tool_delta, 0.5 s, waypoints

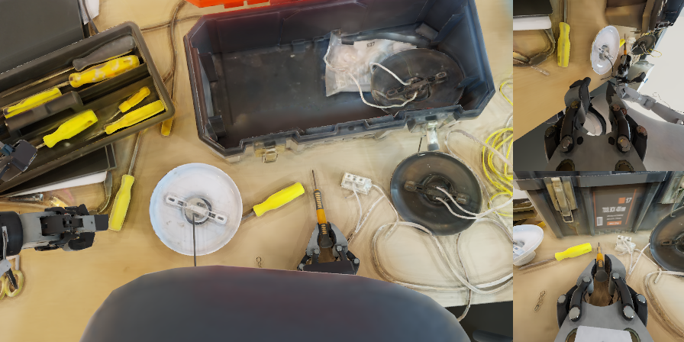R 104 994 78, -10 14 98, 99 0 10, 13. L -225 887 74, 72 68 15, 66 -74 14, 25. Camera 1027, 0 99 17, 100 0 0

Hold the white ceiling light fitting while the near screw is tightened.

R500498500500500500515 L500500500500500500501
